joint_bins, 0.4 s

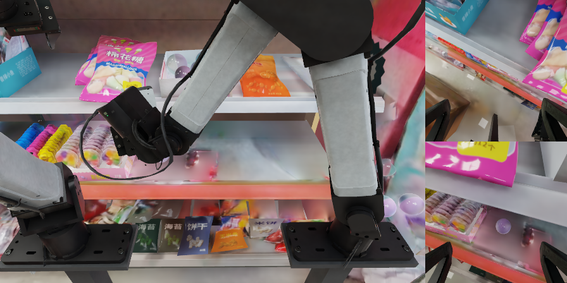R joints 73 113 54 21 49 26, 256 150 258, 88 27 -40, 32 -94 6, 94. L joints 20 57 75 -71 -6 -8, 215 338 465, 53 30 -79, 50 -87 0, 98. Camera -249 2 598, 80 -2 -60, -1 -100 1

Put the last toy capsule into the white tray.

121 170 142 149 120 133 247 128 128 128 128 128 128 254
